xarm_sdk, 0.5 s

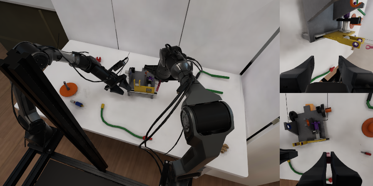R 337 -145 211, 31 12 -94, -1 -99 -12, 9. L 309 20 96, 3 -74 -67, 7 -67 74, 53. Camera -159 -195 799, 55 16 -82, 29 -96 0
right.set_servo_cartesian([337.0, -145.5, 210.5, -172.5, -18.0, -2.7])
right.set_gripper_position(79)
left.set_servo_cartesian([309.4, 20.0, 95.6, 132.2, 1.8, 4.1])
left.set_gripper_position(448)

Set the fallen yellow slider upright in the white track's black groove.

right.set_servo_cartesian([392.3, -94.3, 211.6, -178.4, -28.0, 5.4])
right.set_gripper_position(0)
left.set_servo_cartesian([304.2, 20.9, 90.7, 131.3, 3.1, 4.0])
left.set_gripper_position(438)
